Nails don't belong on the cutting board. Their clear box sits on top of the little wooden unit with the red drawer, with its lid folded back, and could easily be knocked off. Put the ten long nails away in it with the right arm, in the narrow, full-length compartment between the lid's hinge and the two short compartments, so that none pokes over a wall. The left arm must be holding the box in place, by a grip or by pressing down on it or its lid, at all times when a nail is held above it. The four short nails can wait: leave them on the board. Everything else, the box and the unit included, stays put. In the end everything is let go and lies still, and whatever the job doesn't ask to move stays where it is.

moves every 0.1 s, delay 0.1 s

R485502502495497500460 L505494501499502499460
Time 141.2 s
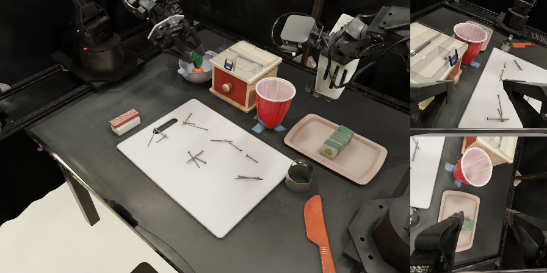C545 R554601395488580559537449577063 L494617439574547452540526588062

R485502502495497500460 L507492503499504500460
R489498502498499501472 L510492508502505501460
R480495503496497502492 L516486511504508500471
R480494503496497502500 L516486510505509499484
R480495503496497502500 L516486510504509499500
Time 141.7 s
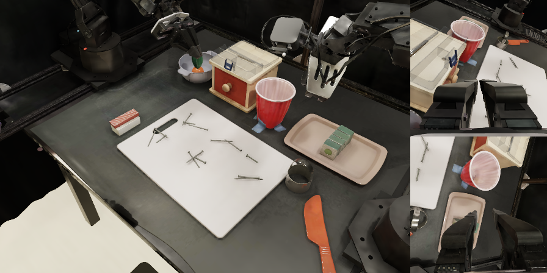C545 R548603395487585551534455583022 L496616441567550446546529584000

R472498504495496503500 L521486514503510501500
R462502505492494503500 L528484519502511501500
R456505505491493503500 L533483524502512502500
R469501504494495502500 L524486517501508501500
R470503503494496502500 L524490516501508501500
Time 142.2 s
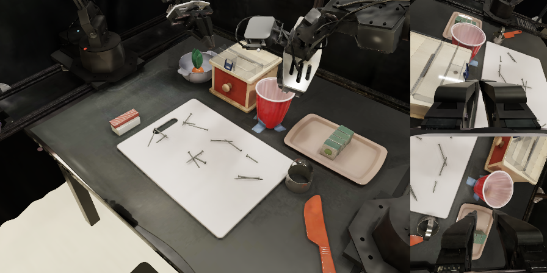C545 R536607396483590540528466590022 L505613447555555437557530576000

R466507504493495503500 L529491518501510501500
R459511505491494503500 L535491524501511501500
R470505503494495503500 L526491520500506500500
R472506503495496503500 L525495518501507500500
R469511503493495503500 L528497519501510500500
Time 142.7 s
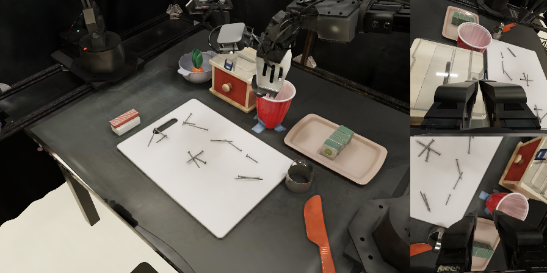C545 R525613397480594527522477595022 L514613453541558430566533567000

R464517504491494503500 L533500523501511501500
R473508503495496503500 L525497520501507499500
R476511502495495503500 L521498516501507499500
R475514503494495503500 L520500514501509499500
R475516503493495503500 L520501514501509499500
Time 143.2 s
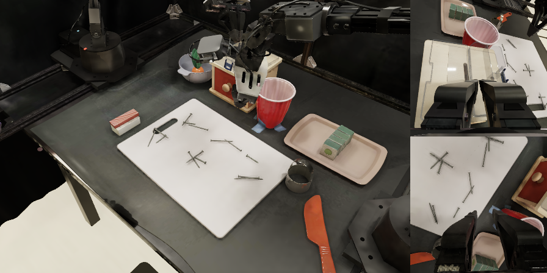C545 R514623397478597513514490598022 L523617460526561425574537556000

R478511504494496504500 L519499514501507499500
R485502503497498503500 L514495510501504498500
R490501504498498503500 L510492507500501497500
R493502504497498503500 L507489505500499496500
R493502504497498503500 L507488505500499495500
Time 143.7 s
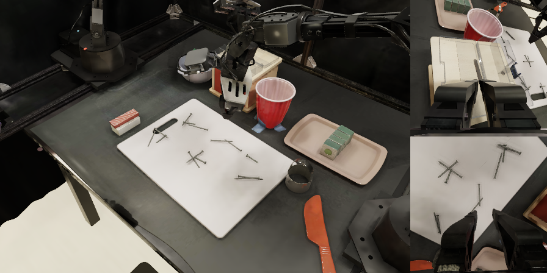C545 R509630396477597503509499600022 L526620462518562424577539550000

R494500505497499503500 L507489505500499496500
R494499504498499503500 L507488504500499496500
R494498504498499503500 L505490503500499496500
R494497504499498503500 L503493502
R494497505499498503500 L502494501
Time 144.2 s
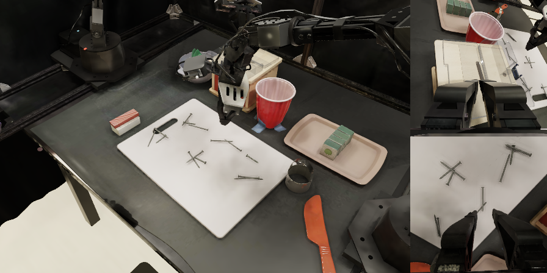C545 R508635396477597497506504600022 L527619463520561423578538550000

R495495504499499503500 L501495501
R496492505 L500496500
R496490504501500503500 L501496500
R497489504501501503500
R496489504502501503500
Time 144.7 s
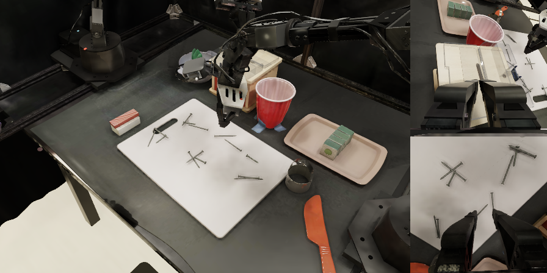C545 R507636396476597495505507600022 L527618463521561424578537551000

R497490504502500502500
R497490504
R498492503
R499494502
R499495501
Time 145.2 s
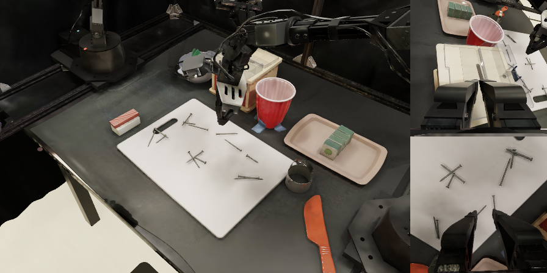C545 R507634397475597496505506600022 L527618463521561424578536551000

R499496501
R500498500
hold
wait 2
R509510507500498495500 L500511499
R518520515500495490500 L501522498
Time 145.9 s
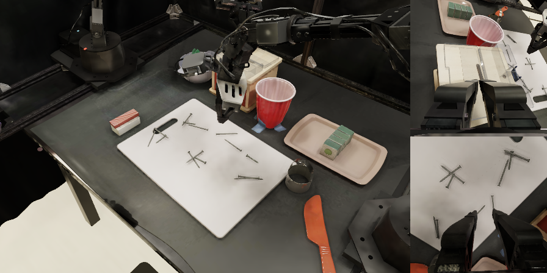C545 R507633398475597497504504600022 L528618463522561424578536551000

R516520514499496491500 L501522498
R514528511499497490500 L497523497499500503500
R511531508499497490500 L495522497499500504500
R510533506499496490500 L495521497499500504500
R507526503499497492500 L495519498499501504500
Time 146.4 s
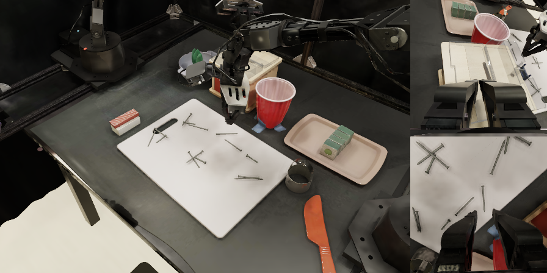C545 R513643404489599496499503600022 L529622464524561424579533552000

R504523501499497492500 L495518497499501504500
R503522499498497492500 L495519497499501504500
R502521497498497492500 L496518498499500503500
R500518496499498495500 L495518497499500503500
R499516496499499497500 L494519497499500504500
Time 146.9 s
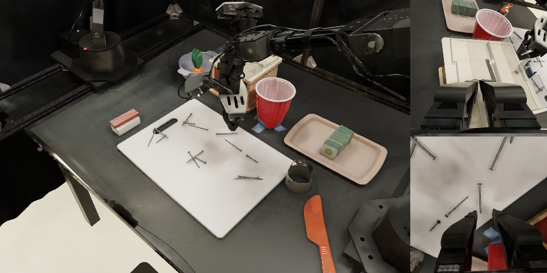C545 R515649405498600496495504600022 L529624464524561424579533552000

R499514496 L494518497499501504500
R500515495 L494516497499501504500
R500515496 L494516498499501504500
R500515495 L494516498499501504500
R501513494 L493515498500501504500
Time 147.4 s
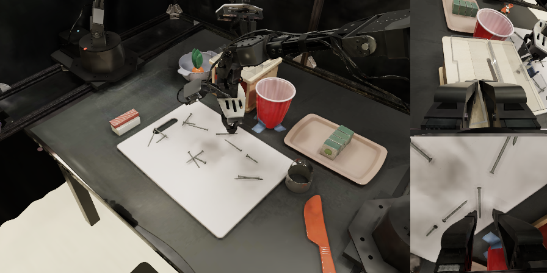C545 R514652406498600496494504600022 L529625463524560424579533552000

R502511494 L493515498500501505500
R501510493 L493515498500501505500
R502510494 L494515498500501504500
R502510494 L494515498500501504500
R502508494 L493514498500501504500
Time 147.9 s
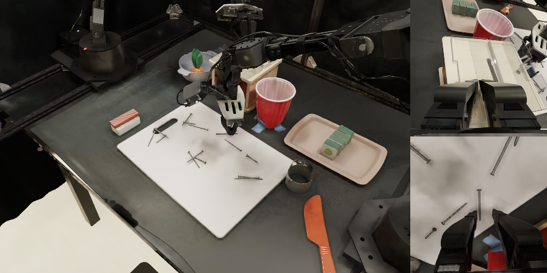C545 R514653405498600496494504600022 L529625463524560424579533551000

R502505495 L494514498500501504500
R502504496 L494514498500501504500
R501504497 L494514498500501504500
R501504497 L494514498500501504500
R501504497 L494514498501501504500
R501504497 L494514498501501504500
R501504497 L494514498500501504500
R501504497 L494514498500501504500
R501504497 L494514498501501504500
R501504497 L494514498501501504500
R501504497 L494514498500501504500
R501502497 L493513498500501504500
R501501497 L494511498500501504500
R501502497499500499478 L494509498501501504500
R501502497499500499478 L494508498500501504500
R502496499500500500490 L494507498500501504500
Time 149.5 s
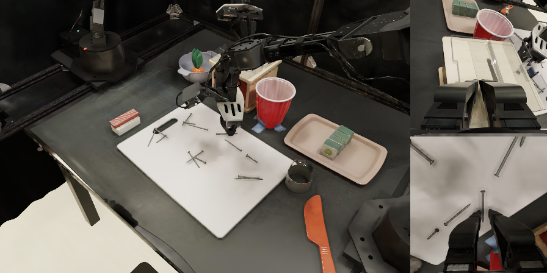C545 R514653404499600495494505600002 L529625463524560424579534552000

R503490500 L494508499501501503500
R503479500 L494509499501501503500
R502471501 L494509499501501503500
R500469503 L494508499501501503500
R498469506502503502499 L494508499501501503500
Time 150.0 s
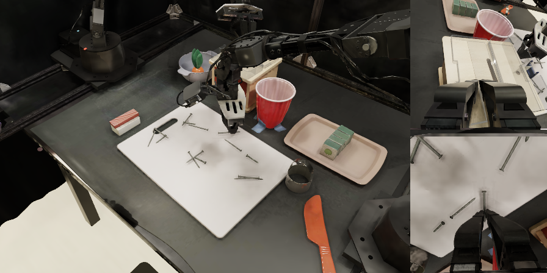C545 R515649402501600493494507600002 L529625463524560423578534552000

R497472507502506502499 L494508499501501503500
R497474507503507503499 L495508499501501503500
R497476506503506503499 L495508499501501503500
R497478506502505503499 L494508498501501503500
R497479506502505503499 L494507498501501503500
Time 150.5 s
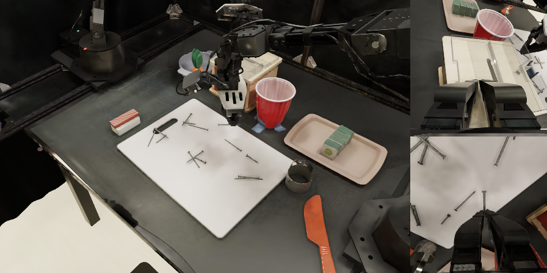C545 R515643403501600493502507600002 L529625463524560423578535552000

R497480506502505503499 L495508499501502503500
R497479507503505503499 L495508498501502502500
R498482507503504503499 L495508499
R498485506502502502499 L495508499
R498487506502501502499 L495508498
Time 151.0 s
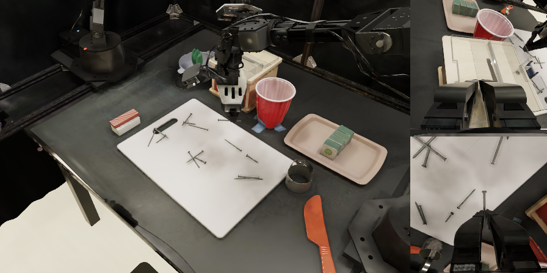C545 R515640403500600493506507600002 L529625463524560423578535552000

R498488507502501502499 L495507499
R498489507503501503499 L495508499
R498489507503501503499 L495507499
R499491506502501502499 L495508499
R500495504 L495508499
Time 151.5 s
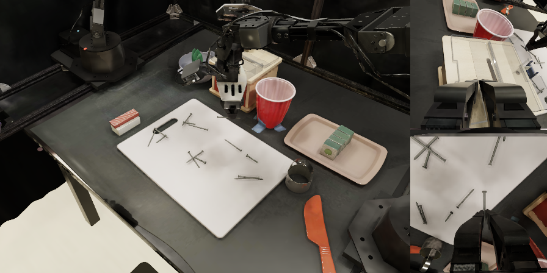C545 R514638404498600495507505600002 L529625463524560423578535552000

R500497502 L495508499
R500498500 L495508499
L495507499
L495508499
L495508499
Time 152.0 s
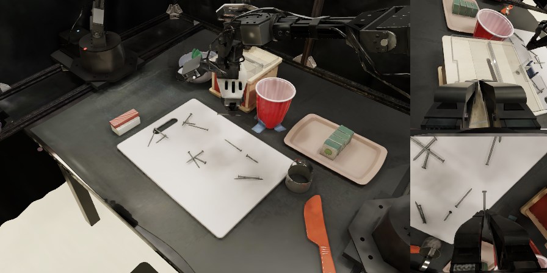C545 R514637404498600495507505600002 L529625463524560423578535552000

L495508499
R502482507500507500499 L495508499
R504463515500513501499 L495508499
R509452527501517501499 L495508499
R512452536501518502499 L495507499
R514464539500516501499 L495508499
R513477538500514501499 L495508499
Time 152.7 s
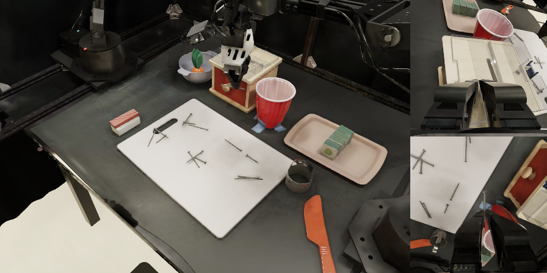C545 R517618416494600498530503595002 L529625463524560423578535552000

R512488536499512500499 L495508499
R510494536499512500499 L495508499
R511500538498512500499 L495508499
R511503537498511500499 L495508499
R508505526498508500499 L495508499
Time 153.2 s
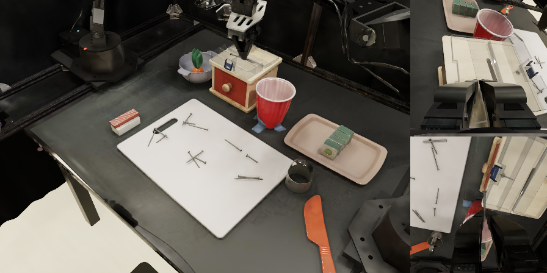C545 R522612433493600499547504588002 L529625463524560423578535552000

R506508521499508500499 L495508499
R504510518499507500499 L495508499
R503511517499507500499 L495508499
R504510515499506500499 L495507499
R503509513499506500499 L495508499
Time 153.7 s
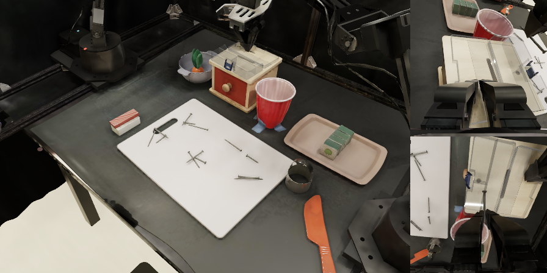C545 R525613442492600501557504582002 L529625463524560423578535552000

R501508509499504500499 L495508499
R501509507499505500499 L495508499
R500510506499506500499 L495508499
R501512507499508500499 L495507499
R502512507499508500499 L495508499
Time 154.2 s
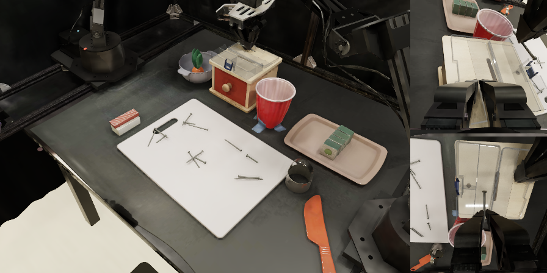C545 R525615446492600501564504577002 L529625463524560423578535552000

R502511505499506500499 L495508499
R501509504499503500499 L495508499
R500507502 L495507499
R498507501 L495508499
R499506500 L495508499
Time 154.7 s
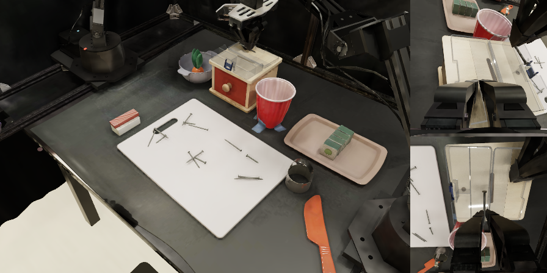C545 R526616447492600502568505573002 L529625463524560423578535552000

R499506500 L495508499
R499505500 L495508499
R499504500 L495507499
L495508499
L495508499
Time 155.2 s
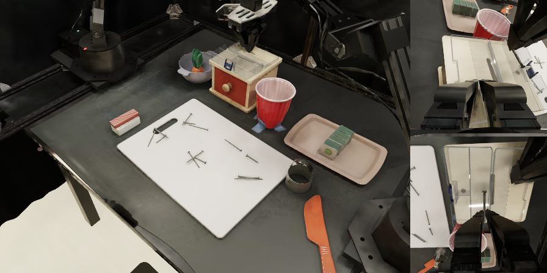C545 R526618447492600501568505573002 L529625463524560423578535552000

L495508499
L495508499
L495507499
L495508499
L495508499
R499506498500502500499 L495508498
R498510497500504500499 L495508499
R498510495500505500499 L495507499
R498505495501503501499 L495508499
R498501496501502501499 L495508499
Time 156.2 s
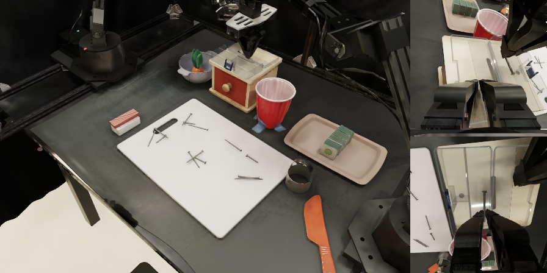C545 R526623447492600500572506569002 L529625463524560423578535552000

R498499497 L495508499
R498499496 L495508499
R498500496 L495507499
R498497496 L495508499
R497494497 L495508499
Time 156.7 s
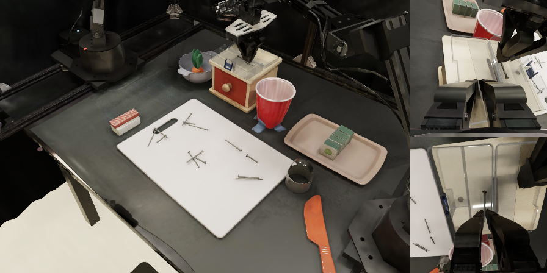C545 R526626447492600500573506568002 L529625463524560423578535552000

R498492497 L495508499
R498492497 L495508499
R498491498 L495508499
R498492497 L495508499
R498493498 L495507499
R499496499 L495508499
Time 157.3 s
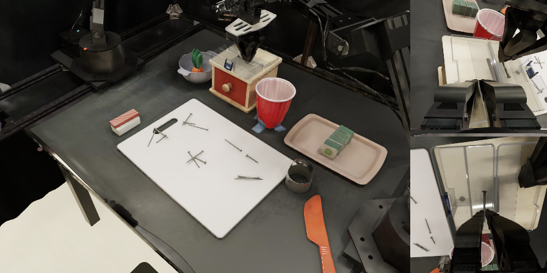C545 R525625446492600501573506568002 L529625463524560423578535552000

L495508499
L495508499
L495508499
L495508499
L495508499
L495507499
R501499500500501500514 L495508499
R501499500500501500507 L495508499
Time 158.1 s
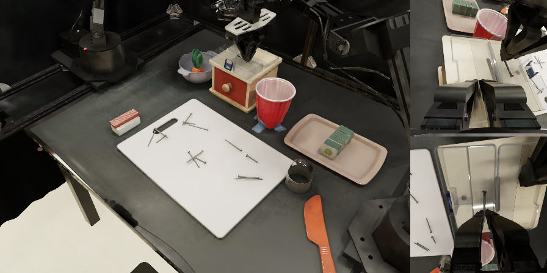C545 R525624446492600501573505568005 L529625463524560423578535552000

R501498500 L495508499
R500496499 L495507499
R500487500 L495508499
R499477501 L495508499
R497472491 L495508499
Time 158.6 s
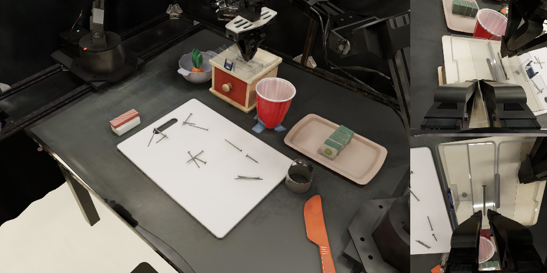C545 R525620446492600501573506568007 L529625463524560423578535552000

R494474479 L495507499
R491483467500499499515 L495508499
R489493460499499499515 L495508499
R489501458499499499509 L495507499
R490509460 L495508499
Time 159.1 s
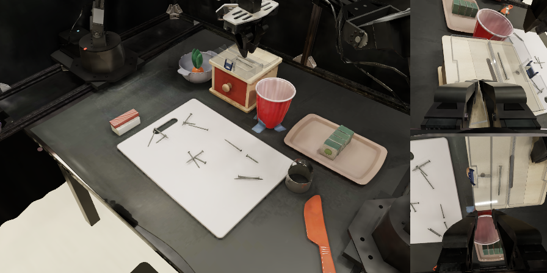C545 R522613433492600500573506568021 L529625463524560423578535552000

R491514461 L495508499
R492517462499500498500 L495508499
R492520463 L495508499
R492523463 L495508499
R493526464 L495508499
